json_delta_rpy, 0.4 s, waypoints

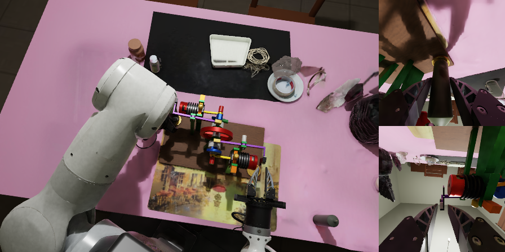R 370 -128 188, 92 37 7, -37 93 -7, 20. L 415 232 76, 58 -12 -81, 14 99 -5, 37. Camera 152 -5 960, 28 17 -95, 53 -85 0

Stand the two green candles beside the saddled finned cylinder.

{"right": {"position": {"x": -0.1, "y": 0.1, "z": 0.2}, "rotation": {"roll": 0.0, "pitch": 0.0, "yaw": -0.1}, "grip": 0.25}, "left": {"position": {"x": 1.6, "y": -3.9, "z": -2.9}, "rotation": {"roll": 3.2, "pitch": 1.3, "yaw": 0.1}, "grip": 0.00}}
